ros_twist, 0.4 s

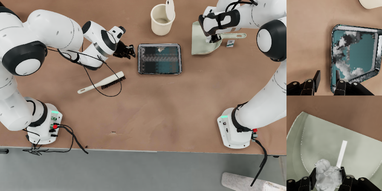R 497 -413 52, -2 -2 -100, 95 31 -2, 49. L 355 56 69, 2 -55 -84, 4 -84 55, 34. Camera -190 -8 1175, 27 -1 -96, 2 -100 1

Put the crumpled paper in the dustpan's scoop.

right_twist: {linear: {x: 0.000, y: 0.000, z: 0.001}, angular: {x: 0.00, y: 0.00, z: -0.01}}
right_gripper: {position: 0.009}
left_twist: {linear: {x: 0.000, y: 0.001, z: -0.001}, angular: {x: 0.00, y: 0.00, z: 0.00}}
left_gripper: {position: 0.034}
